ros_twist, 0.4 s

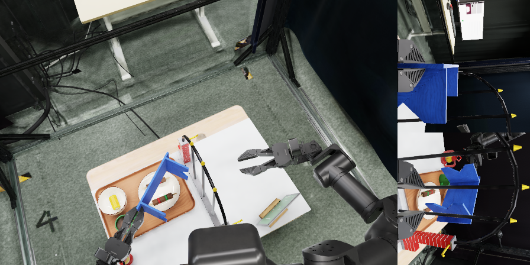R 411 -142 237, -3 96 -28, 100 4 4, 36. L 296 247 209, 85 -52 0, -52 -85 -8, 7. Camera 17 39 1359, 44 -3 -90, -11 -99 -2

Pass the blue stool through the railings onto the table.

right_twist: {linear: {x: 0.009, y: 0.023, z: 0.003}, angular: {x: 0.07, y: 0.06, z: -0.06}}
right_gripper: {position: 0.036}
left_twist: {linear: {x: 0.008, y: -0.013, z: -0.014}, angular: {x: -0.14, y: 0.13, z: 0.01}}
left_gripper: {position: 0.000}
